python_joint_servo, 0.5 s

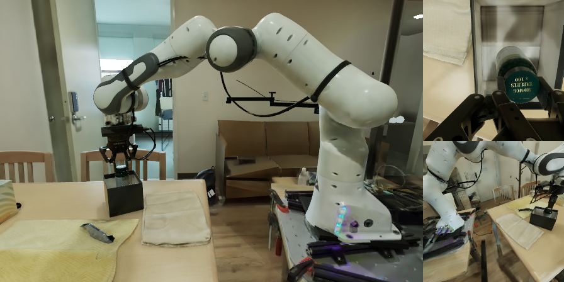R joints -1 51 -15 -73 13 121 34, 728 -150 144, -3 0 -100, 78 63 -2, 40. Camera 256 616 443, 15 -96 -22, -99 -15 1
arm.servo_j([-0.025, 0.898, -0.257, -1.268, 0.236, 2.107, 0.600])
arm.gripper.move(0.040)

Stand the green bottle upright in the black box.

arm.servo_j([-0.025, 0.922, -0.250, -1.296, 0.245, 2.187, 0.585])
arm.gripper.move(0.001)
